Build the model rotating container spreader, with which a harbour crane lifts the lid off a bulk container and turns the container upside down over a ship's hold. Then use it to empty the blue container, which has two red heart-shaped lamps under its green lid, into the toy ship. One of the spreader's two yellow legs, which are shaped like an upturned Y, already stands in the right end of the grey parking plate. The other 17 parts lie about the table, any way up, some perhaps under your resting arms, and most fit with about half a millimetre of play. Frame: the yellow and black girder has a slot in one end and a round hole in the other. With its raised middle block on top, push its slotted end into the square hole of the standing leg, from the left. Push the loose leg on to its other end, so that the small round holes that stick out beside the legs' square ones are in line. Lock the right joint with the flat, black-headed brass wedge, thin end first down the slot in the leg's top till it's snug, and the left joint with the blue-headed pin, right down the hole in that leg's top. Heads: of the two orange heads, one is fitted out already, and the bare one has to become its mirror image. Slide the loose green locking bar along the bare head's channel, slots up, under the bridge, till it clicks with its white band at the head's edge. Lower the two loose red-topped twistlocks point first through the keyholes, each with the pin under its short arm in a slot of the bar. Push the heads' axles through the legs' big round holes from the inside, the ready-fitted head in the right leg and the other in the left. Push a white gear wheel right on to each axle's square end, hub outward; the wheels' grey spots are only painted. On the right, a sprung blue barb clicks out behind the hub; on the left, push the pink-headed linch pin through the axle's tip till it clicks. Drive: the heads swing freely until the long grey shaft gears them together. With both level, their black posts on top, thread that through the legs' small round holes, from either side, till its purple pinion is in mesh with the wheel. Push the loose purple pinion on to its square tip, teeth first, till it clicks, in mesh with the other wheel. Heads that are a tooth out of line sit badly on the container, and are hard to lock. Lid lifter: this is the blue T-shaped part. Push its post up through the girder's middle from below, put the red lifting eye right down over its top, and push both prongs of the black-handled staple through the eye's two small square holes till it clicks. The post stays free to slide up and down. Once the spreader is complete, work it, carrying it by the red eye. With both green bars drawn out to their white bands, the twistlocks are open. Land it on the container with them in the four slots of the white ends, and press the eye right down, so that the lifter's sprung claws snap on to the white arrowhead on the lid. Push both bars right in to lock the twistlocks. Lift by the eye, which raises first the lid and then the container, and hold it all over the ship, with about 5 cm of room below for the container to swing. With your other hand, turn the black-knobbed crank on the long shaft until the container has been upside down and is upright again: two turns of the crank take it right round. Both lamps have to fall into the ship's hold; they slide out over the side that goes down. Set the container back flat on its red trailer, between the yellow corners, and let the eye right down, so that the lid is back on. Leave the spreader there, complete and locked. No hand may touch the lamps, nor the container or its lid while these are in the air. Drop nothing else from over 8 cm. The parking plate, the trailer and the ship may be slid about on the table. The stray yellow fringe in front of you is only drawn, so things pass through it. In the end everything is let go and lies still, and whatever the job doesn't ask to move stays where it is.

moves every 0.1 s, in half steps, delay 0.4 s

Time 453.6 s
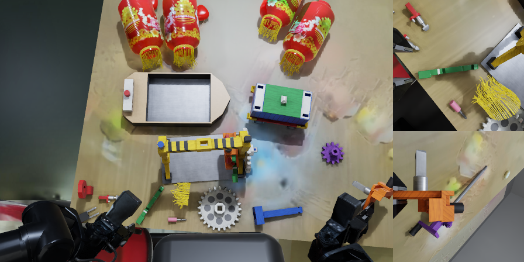C577 R612771265575544549566454441010e594696171 L448769253519596523576501435034e372669222

L509502496496494503500
L511502496498494502500
L512502498498494502500
L507502497
hold
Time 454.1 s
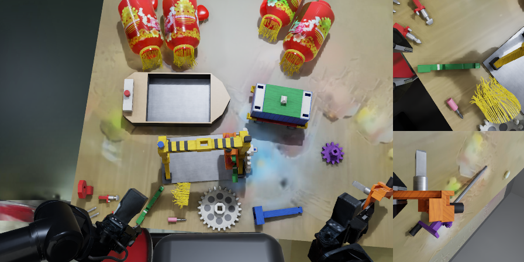C577 R612771265575544549566454441010e594696171 L450770252514597520581500441034e375675222

hold
hold
hold
L500518502
L503534506
